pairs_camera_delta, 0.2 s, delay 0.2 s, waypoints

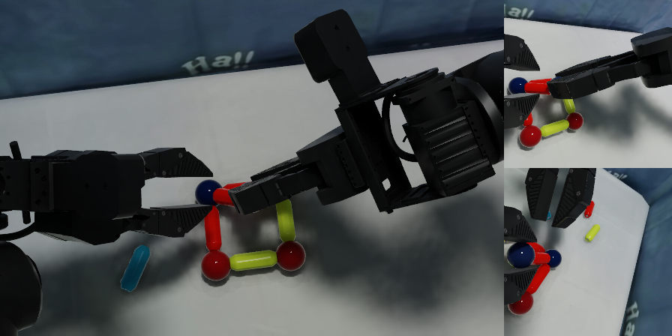R 0 26 739, -61 24 76, 66 -39 65, 33. L -59 24 715, 63 -1 78, -1 100 2, 29. Camera 761, 0 -41 -91

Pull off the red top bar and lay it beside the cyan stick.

R: position x=+0 y=+0 z=+0 rotation rx=+0.5 ry=-0.5 rz=-0.4 grip=-33 | L: position x=+14 y=+4 z=+25 rotation rx=+0.6 ry=+0.2 rz=-0.5 grip=+1
